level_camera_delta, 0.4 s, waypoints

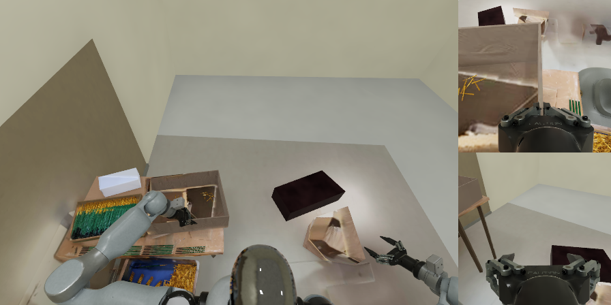R 655 962 331, -36 56 75, 89 -3 46, 101. L -148 1068 454, 50 87 7, 12 1 -99, 3. Camera 1180, 2 75 66, 100 -2 0

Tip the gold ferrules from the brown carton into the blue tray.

L474452501518510521497
